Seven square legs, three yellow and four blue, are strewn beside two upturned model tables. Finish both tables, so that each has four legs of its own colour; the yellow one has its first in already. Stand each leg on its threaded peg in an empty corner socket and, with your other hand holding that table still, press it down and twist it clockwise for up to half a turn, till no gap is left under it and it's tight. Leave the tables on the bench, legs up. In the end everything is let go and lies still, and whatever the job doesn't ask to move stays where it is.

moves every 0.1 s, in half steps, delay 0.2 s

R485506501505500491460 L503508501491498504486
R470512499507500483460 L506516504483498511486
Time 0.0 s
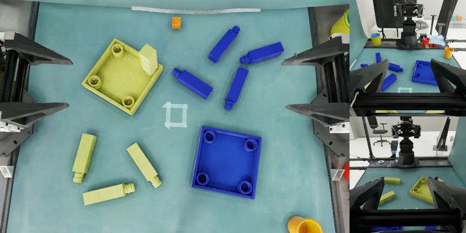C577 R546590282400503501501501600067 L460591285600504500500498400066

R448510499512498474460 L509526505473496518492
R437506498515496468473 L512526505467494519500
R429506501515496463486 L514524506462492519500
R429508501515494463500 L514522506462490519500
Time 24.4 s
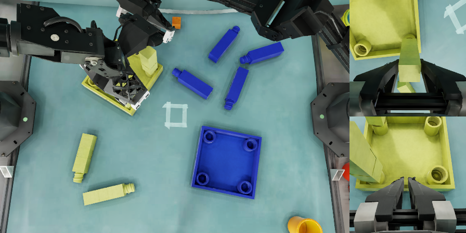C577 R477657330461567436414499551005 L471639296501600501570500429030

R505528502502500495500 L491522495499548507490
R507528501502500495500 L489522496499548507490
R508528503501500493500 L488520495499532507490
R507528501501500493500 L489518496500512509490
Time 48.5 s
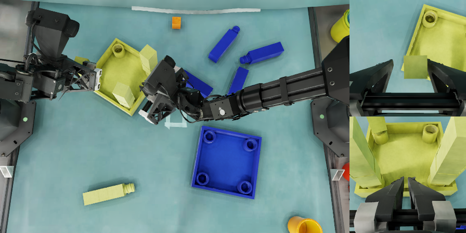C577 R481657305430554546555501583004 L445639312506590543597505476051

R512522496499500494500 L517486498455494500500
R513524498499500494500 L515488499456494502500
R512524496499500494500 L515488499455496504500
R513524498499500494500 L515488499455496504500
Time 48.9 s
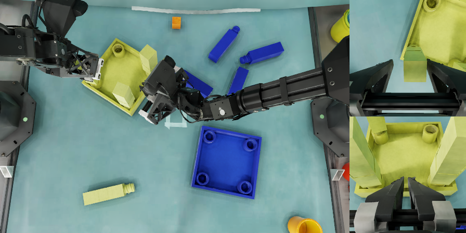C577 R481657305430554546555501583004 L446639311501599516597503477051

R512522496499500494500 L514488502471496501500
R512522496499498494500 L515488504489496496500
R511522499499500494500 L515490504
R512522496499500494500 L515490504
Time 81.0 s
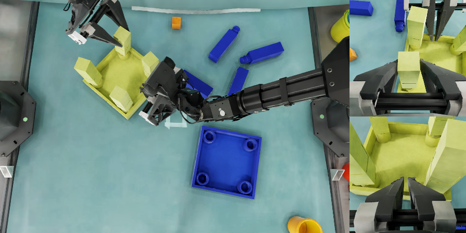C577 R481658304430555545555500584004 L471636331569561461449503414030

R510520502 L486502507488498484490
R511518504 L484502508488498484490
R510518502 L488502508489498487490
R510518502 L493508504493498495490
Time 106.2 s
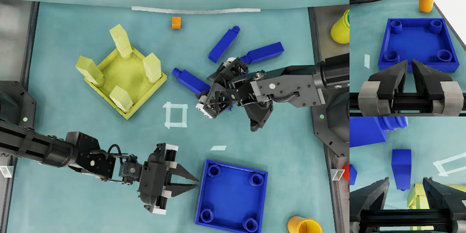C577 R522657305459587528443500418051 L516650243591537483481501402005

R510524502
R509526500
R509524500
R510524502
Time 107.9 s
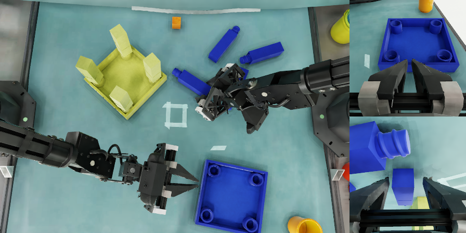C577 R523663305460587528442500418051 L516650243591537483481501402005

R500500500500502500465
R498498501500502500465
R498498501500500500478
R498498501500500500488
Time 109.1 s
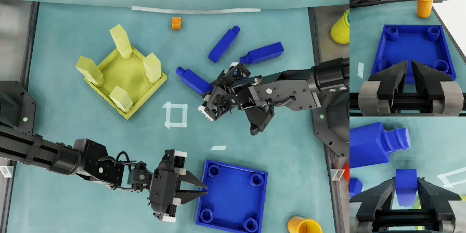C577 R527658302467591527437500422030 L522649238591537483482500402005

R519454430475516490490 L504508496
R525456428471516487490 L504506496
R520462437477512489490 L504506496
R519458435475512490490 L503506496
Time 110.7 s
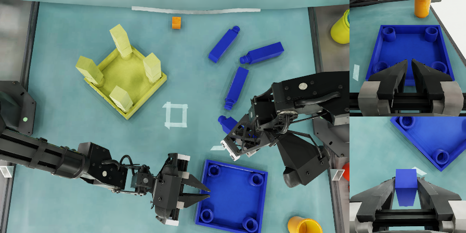C577 R547637264506597477414493449030 L523650238591537483481501402005

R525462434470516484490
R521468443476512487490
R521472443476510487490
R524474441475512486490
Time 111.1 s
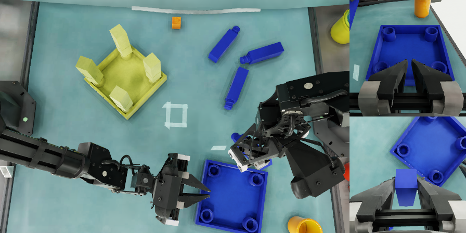C577 R552633255513592462410494456030 L523650238591537483481501402005

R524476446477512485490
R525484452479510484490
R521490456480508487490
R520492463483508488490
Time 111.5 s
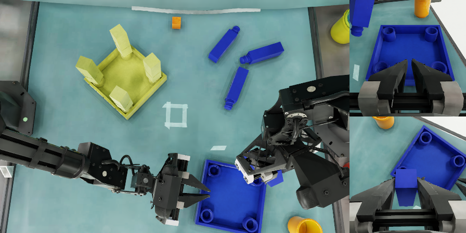C577 R555630246517585450407496462030 L523650238591537483481501402005

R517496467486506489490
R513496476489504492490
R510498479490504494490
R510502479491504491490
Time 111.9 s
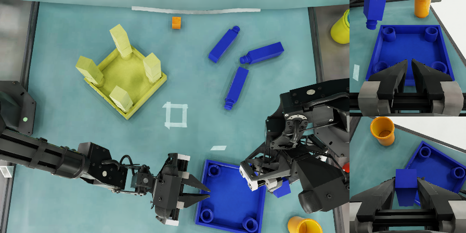C577 R557629242519580443406498465030 L523650238591537483481501402005

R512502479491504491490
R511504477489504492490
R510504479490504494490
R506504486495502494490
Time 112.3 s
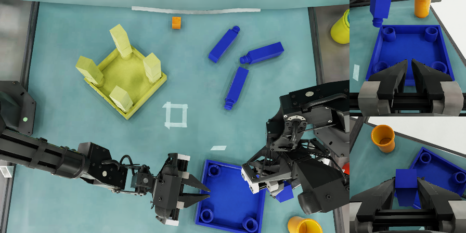C577 R559629239520576439405499468030 L523650238591537483481501402005

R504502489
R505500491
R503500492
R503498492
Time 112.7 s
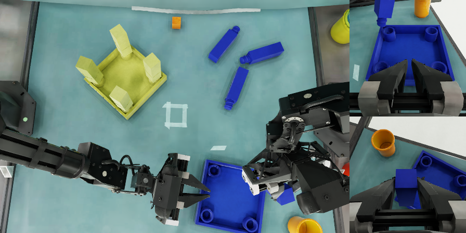C577 R559630238521575438405500468030 L523650238591537483481501402005

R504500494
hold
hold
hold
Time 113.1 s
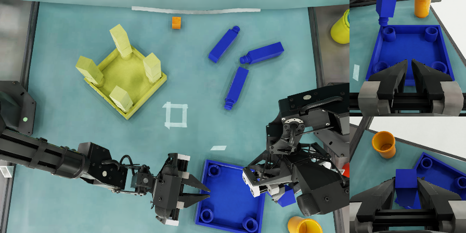C577 R559630237522574437405500468030 L523650238591537483481501402005

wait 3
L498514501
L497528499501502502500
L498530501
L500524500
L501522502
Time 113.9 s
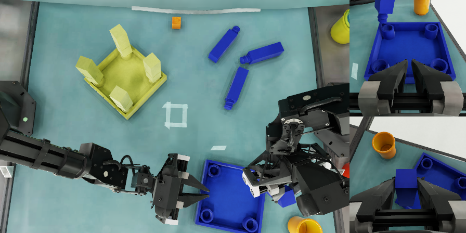C577 R559630237522574437405501468030 L523654237591538482480502402005

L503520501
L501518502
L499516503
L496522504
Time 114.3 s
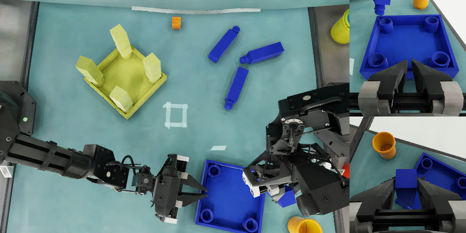C577 R560630237522574437405501468030 L523657237591537482480502402005

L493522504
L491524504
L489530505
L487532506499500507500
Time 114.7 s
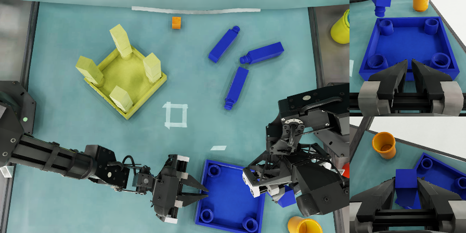C577 R560630237522574437405501468030 L523657237592535482480502402005

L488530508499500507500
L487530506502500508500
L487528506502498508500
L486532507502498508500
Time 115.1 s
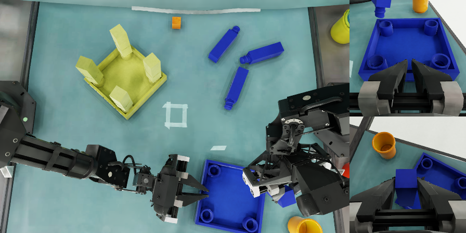C577 R560630237522574437405501468030 L523657237592534481479501402005

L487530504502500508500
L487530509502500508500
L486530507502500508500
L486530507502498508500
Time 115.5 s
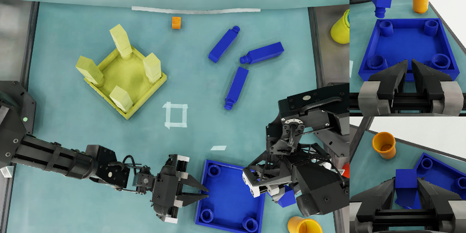C577 R560630237522574437405501468030 L523657237592533481480501402005

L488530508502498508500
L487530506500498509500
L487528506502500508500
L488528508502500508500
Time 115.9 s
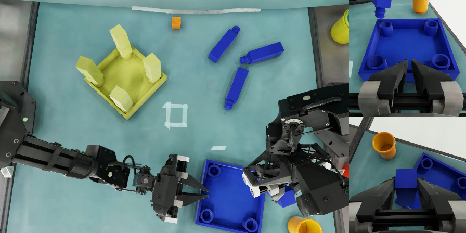C577 R560630237522574437405501468030 L523657237592533481480501402005

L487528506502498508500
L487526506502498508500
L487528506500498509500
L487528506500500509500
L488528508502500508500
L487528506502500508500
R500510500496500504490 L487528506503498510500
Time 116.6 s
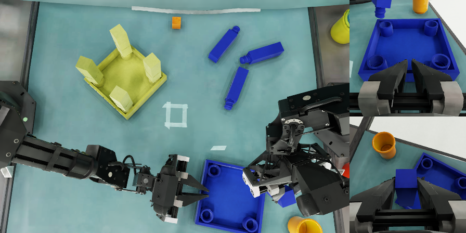C577 R560630237522574437405501468030 L523657237592533481480501402005

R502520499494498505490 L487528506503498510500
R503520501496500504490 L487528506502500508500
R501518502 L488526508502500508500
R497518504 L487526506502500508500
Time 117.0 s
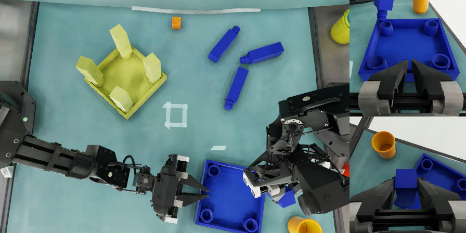C577 R560632237521574436406498467030 L523657237592533481480501402005

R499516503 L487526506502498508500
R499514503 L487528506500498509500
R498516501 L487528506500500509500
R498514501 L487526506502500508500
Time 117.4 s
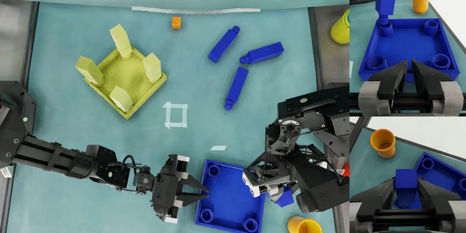C577 R560634237520573435405498468030 L523657237592533481480501402005

R499512498 L487526506502498508500
R503514496 L488528508502498508500
R504512498 L487528506502498508500
R503508501 L487528506502500508500
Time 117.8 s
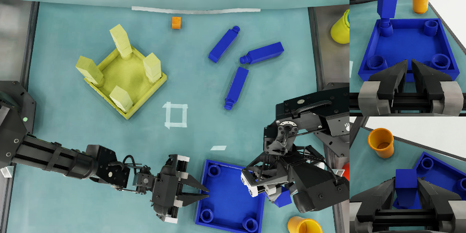C577 R560636236520573435405498468030 L523657237592533481480501402005

R501504502 L487528506502500508500
R501504502 L487526506502500508500
R501504502 L488526508502498508500
R501504502 L488526508502498508500
R501504502 L487526506502498508500
L487526506502500508500
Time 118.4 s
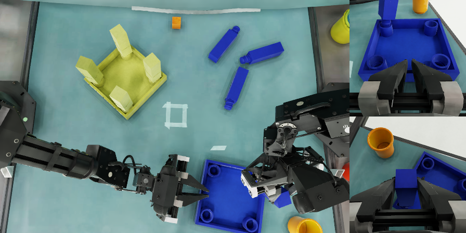C577 R560637236520573435405498468030 L523657237592533481480501402005

L488528508502500508500
L487526506502500508500
L487528506503498510500
L487528506503498510500
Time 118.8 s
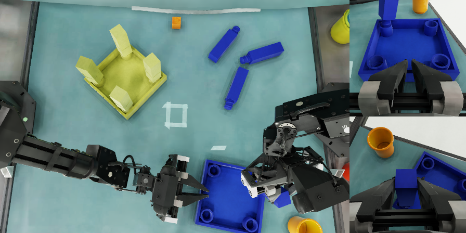C577 R560637236520573435405497468030 L523657237592533481479501402005

L487528506502498508500
L488526508500500509500
L489526505502500508500
R497498508488500495490 L487526506502500508500
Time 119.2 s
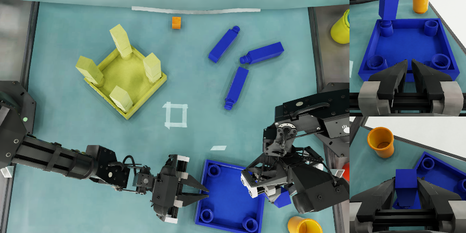C577 R560637236520573435405497468030 L523657237592533481480501402005

R491496518478500491490 L487526506502498508500
R488496526470502488490 L487526506502498508500
R488496526468502489490 L487526506502498508500
R490498525471500490490 L487528506502500508500
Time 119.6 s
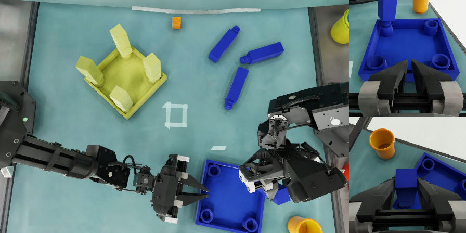C577 R559637238523565427405498468030 L523657237592533481480501402005

R490500521476500492490 L488526504502500508500
R493502517480498492490 L488528508502500508500
R495502512489498496490 L488528508502500508500
R496506506 L487528506502500508500
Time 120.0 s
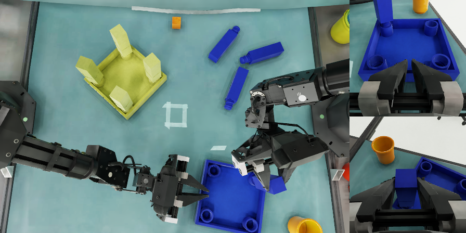C577 R558636242525550417405498470030 L523657237592533481480501402005

R498510501 L487528506500498509500
R498510501 L488526508500498509500
R498508501 L487526506502500508500
R500504500506496504523 L487526506502498508500
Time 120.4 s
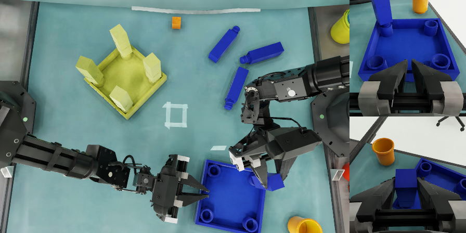C577 R558637243526547416405499470030 L523657237592533481479502402005

R500504500511498504523 L488528508502498508500
R499500498525498510515 L487526506502498508500
R495494498536498514500 L487528506502500508500
R495492498542498517500 L488528508502500508500
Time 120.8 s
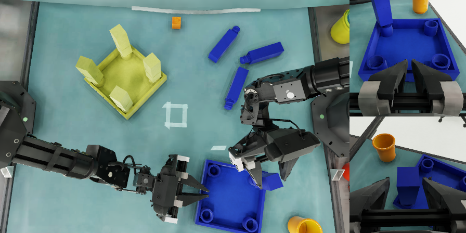C577 R558639243526553420405500469051 L523657237593533481480501402005

R493490499544498521500 L487528506502500508500
R489490501545498523500 L488526508502498508500
R487488500545498523500 L488526508502498508500
R487488500544498521500 L487526506502498508500
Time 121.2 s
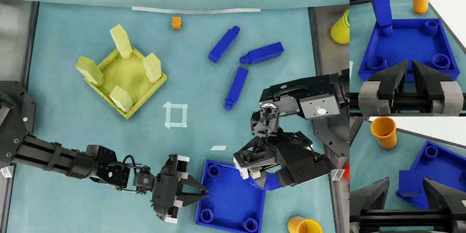C577 R559640244522577440405503469051 L523657237592533481479502402005

R484488499544498521500 L487526506500498509500
R484486499542498522500 L488528508500500509500
R484486499543498524500 L487526506502500508500
R484484499543496524500 L487526506502500508500
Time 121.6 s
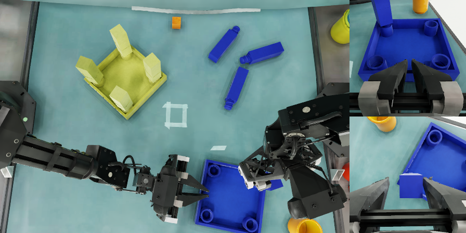C577 R559640245515592465405504469051 L523657237592533481480501402005

R483484497543496524500 L487526506502498508500
R481480498542496522500 L488528508502498508500
R483482497542496522500 L487526506502498508500
R482482495526496516500 L487526504502500508500
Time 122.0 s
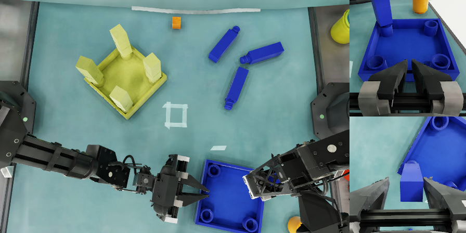C577 R559640245508599489405504469051 L523657237593533481480501402005

R484488495510496511500 L487528506502500508500
R484488495502500508500 L487530506503500510500
R484488495499502507500 L487526506502500508500
R486490494 L487526506502500508500
